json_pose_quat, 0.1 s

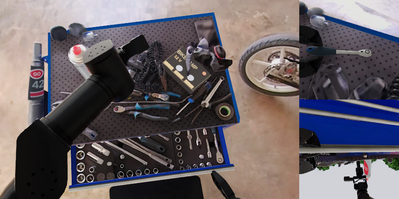R 229 -221 -51, 90 43 1, -1 -1 100, 12. L 712 108 19, 56 12 -82, -75 -35 -57, 21. Camera 308 -14 761, 27 -2 -96, -13 -99 -2
{"right": {"position": [0.229, -0.221, -0.051], "rotation": [0.379, 0.377, 0.594, 0.602], "gripper": 0.012}, "left": {"position": [0.712, 0.108, 0.019], "rotation": [0.217, -0.794, 0.529, -0.208], "gripper": 0.021}}

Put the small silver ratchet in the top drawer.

{"right": {"rotation": [0.379, 0.377, 0.593, 0.602], "gripper": 0.000}, "left": {"rotation": [0.217, -0.793, 0.529, -0.209], "gripper": 0.000}}
